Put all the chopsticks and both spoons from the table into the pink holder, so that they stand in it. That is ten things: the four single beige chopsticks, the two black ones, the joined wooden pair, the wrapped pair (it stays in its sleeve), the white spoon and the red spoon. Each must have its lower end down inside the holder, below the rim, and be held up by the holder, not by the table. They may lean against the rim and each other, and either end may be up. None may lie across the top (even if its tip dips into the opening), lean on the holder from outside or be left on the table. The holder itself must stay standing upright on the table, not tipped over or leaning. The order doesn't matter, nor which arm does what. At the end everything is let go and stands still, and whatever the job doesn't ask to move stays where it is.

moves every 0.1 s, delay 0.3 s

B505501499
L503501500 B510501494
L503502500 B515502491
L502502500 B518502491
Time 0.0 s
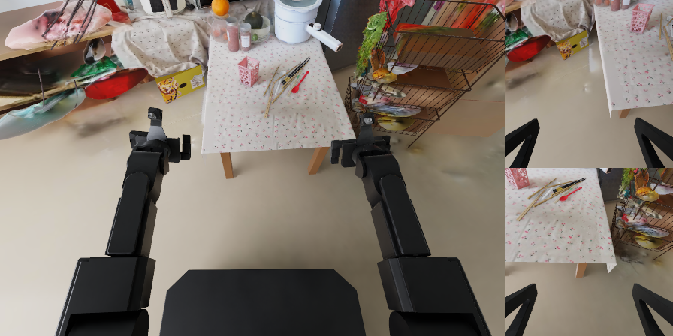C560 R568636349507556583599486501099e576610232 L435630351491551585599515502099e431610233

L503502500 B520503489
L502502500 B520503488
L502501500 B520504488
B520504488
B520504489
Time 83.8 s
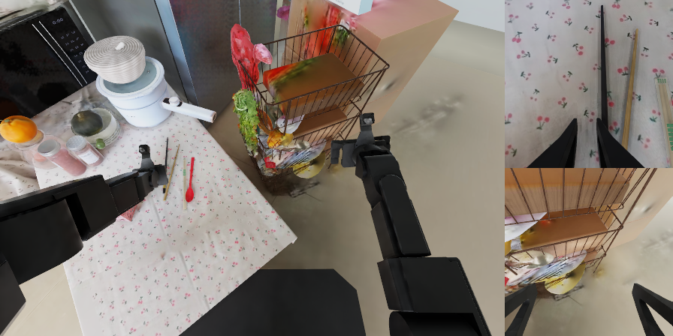C560 R571632347507556583599486501099e579607230 L413680349488577563599501517020e415579275

L510505502
L511504502
L511504502
L500500500500500500500
hold
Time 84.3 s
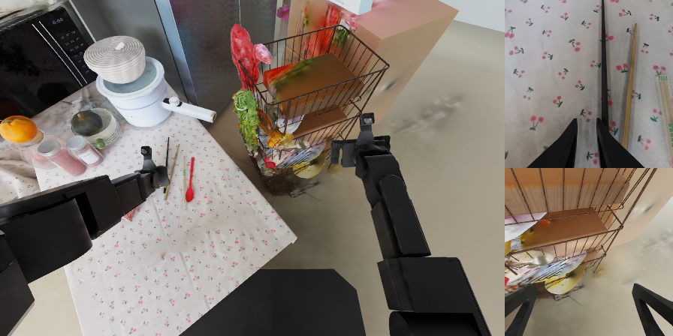C560 R571632347507556583599486501099e579607230 L414682348489577563599501516020e417580276

L502500501
hold
L503500501500501499480
L503500501500501500480
L501500500500500500492
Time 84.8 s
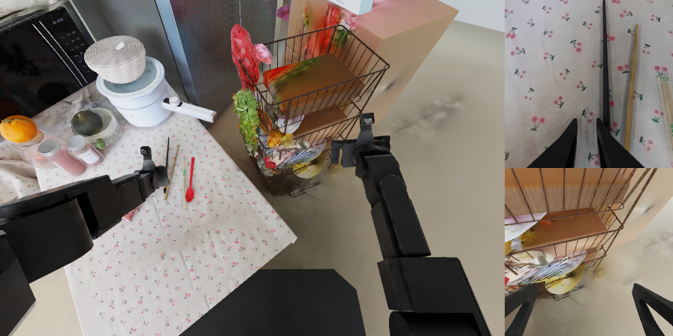C560 R573635347507556583599486501099e580609230 L415684348489577563599501516020e419583276

L502500500
L503490500
L503481500501502499500
L504468498498505497500
L504463494494506497500
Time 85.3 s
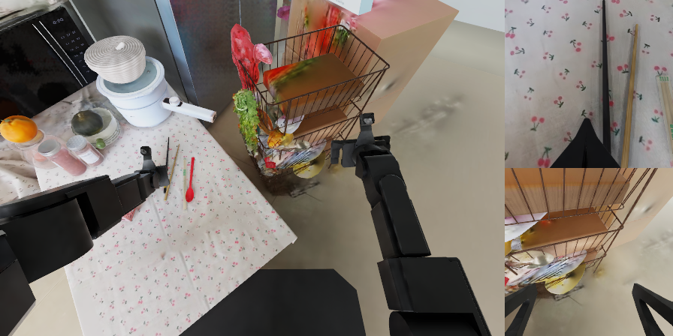C560 R573635347507556583599486501099e580609230 L415684348488577563599501517000e417582275

L505452492492510496500
L503447489489512496500
L498446487489514497500
L493451483490514499500e463461483
L491459476489515500500e469465481
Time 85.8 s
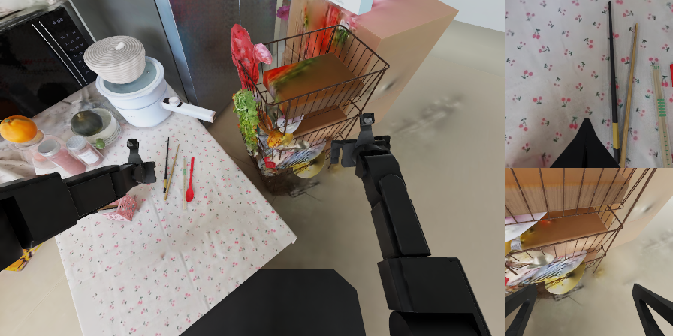C560 R571632347507556583599486501099e579607230 L409668342494586551599501511000e398568269

L491461476489514498500
L487461478490515501500
L484462479491515502500
L485468474490515502500
L484470473490514504500
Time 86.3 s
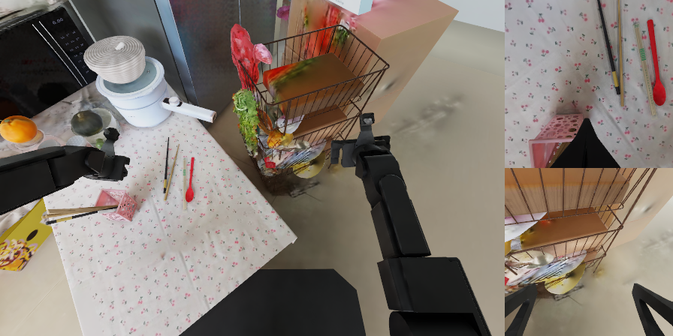C560 R571632347507556583599486501099e579607230 L402648329505596529599499488000e381549261

L484470474489514505500
L485471475489514504500
L485473477490513505500
L483474476490513506500
L486475477489512506500
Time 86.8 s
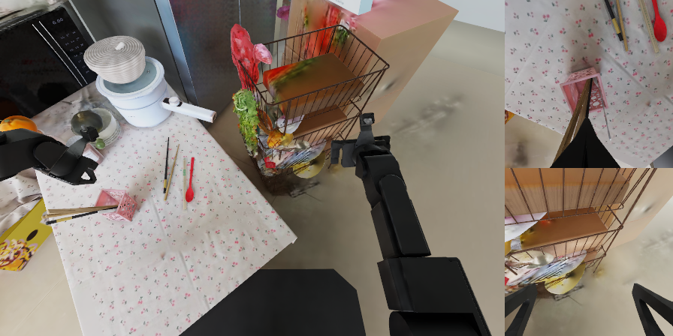C560 R571632347507556583599486501099e579607230 L393633314504600506593498464000e373535254

L487476479489511508500
L491479483489511508500
L494481486488510508500
L497486493490506508500
L500490498491504508500
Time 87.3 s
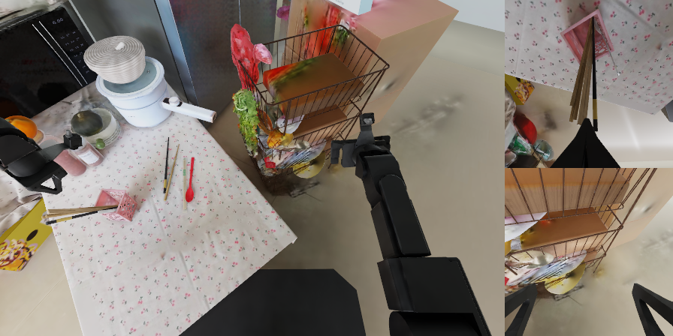C560 R571632347507556583599486501099e579607230 L384622302492599485585499448000e370527250

L505495501495503504500
L510501507500503500500
L509501506501503499500
L508500506
L507500506
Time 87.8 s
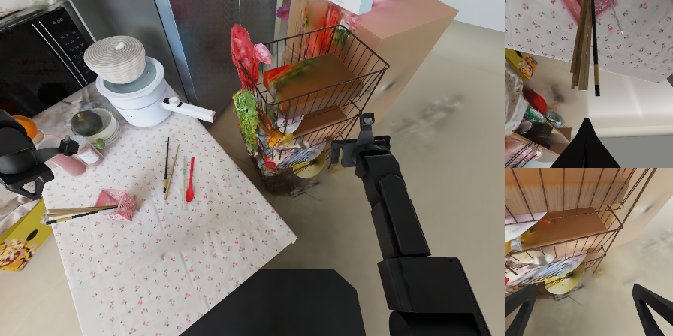C560 R571632347507556583599486501099e579607230 L380616295478592467581499442000e370525250

L508501506
L506501504
L505501502
L502500501
hold
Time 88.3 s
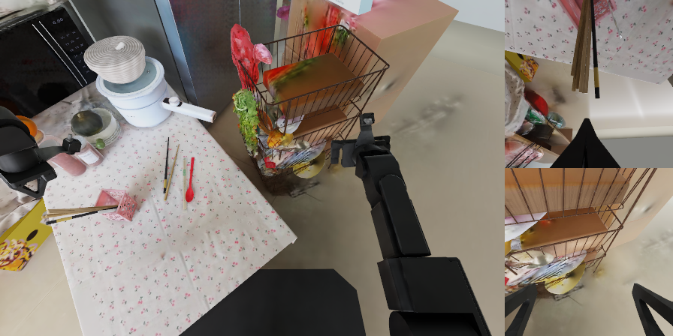C560 R571632347507556583599486501099e579607230 L381616297478592468581499441000e371526251

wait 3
L507501505504498499540
L514502509507496497540
L522506512510495495532
L526511515513493495512
L530517514513494494500
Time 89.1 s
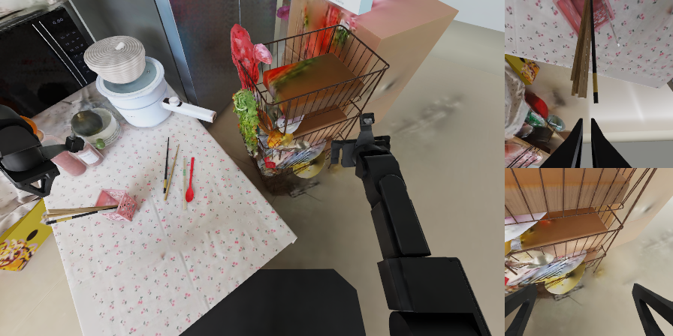C560 R571632347507556583599486501099e579607230 L383616298479594472581501442018e371526252

L531523511512495494500
L522519506508496496500
L520520506507496496500
L520524510510493495500
L521525507508495496500
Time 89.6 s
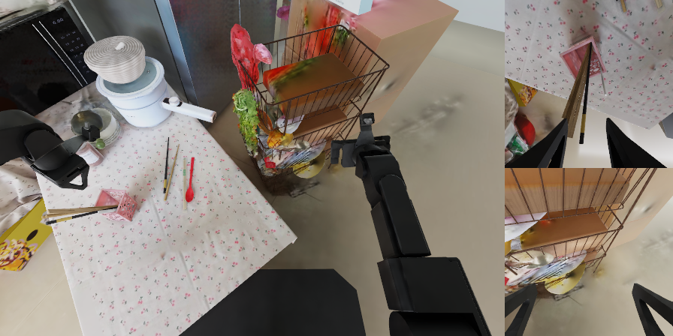C560 R571632347507556583599486501099e579607230 L395622307489599493588507453040e372529253

L521527504508495496500
L520528508510494495500
L518529505508495496500
L516532505508494496500
L514534507509493496500
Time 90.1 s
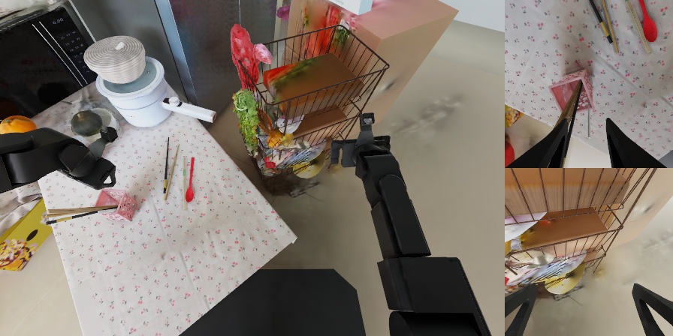C560 R571632347507556583599486501099e579607230 L405633314496599512592509463040e375537257

L508535505508492497500
L507536504508492497500
L506537505509491496500
L504536503507491497500
L502537501508491497500
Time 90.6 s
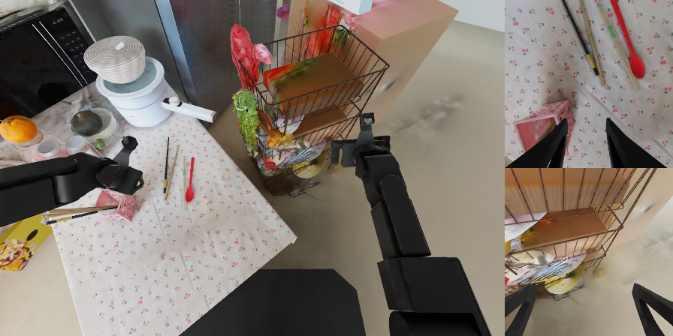C560 R571632347507556583599486501099e579607230 L416646320502595532596507472040e380549260

L502538503510491496500
L498536499507492498500
L496534497506492499500
L493529499507492498500e513527488
L491528497505492498500e512525488
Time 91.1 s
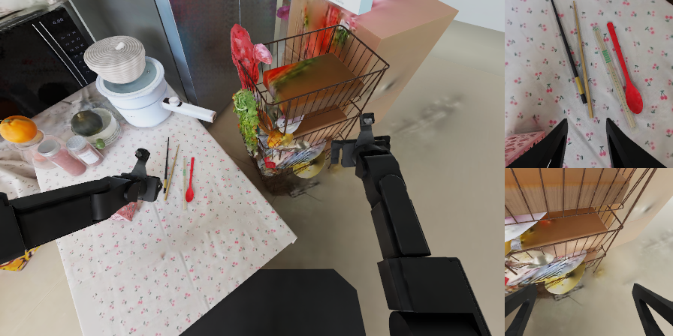C560 R571632347507556583599486501099e579607230 L423659325506586550598503482040e386562260

L490524494503493499500
L489520495501495500500
L489517496501496501500
L489516495500496501500
L490516492499496500500
